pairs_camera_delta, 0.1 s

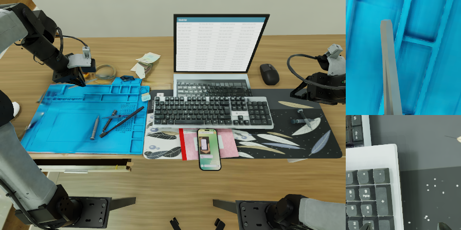R 388 -62 472, -14 5 99, 98 16 13, 37. L -339 -121 579, 19 42 89, 24 86 -46, 9. Camera 551, -1 -45 -89

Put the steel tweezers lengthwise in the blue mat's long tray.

R: position x=+36 y=+18 z=+7 rotation rx=-10.5 ry=+3.6 rz=-5.5 grip=+1 | L: position x=-32 y=-1 z=+17 rotation rx=+0.5 ry=-2.6 rz=+10.1 grip=-9
